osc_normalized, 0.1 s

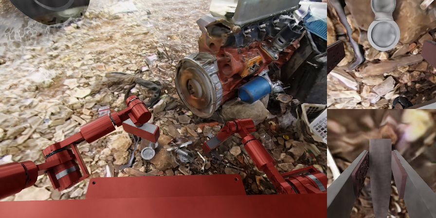R 497 -267 32, 16 3 -99, 52 -85 6, 26. L 467 97 167, -3 -3 -100, -43 -90 4, 93. Base. Camera 114 -1 883, 62 0 -78, -2 -100 -2

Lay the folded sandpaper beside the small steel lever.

[0.002, 0.004, -0.011, 0.000, 0.000, 0.000, 0.52, 0.000, 0.000, 0.000, 0.000, 0.000, 0.000, -1.00, 0.000, 0.000, 0.000]
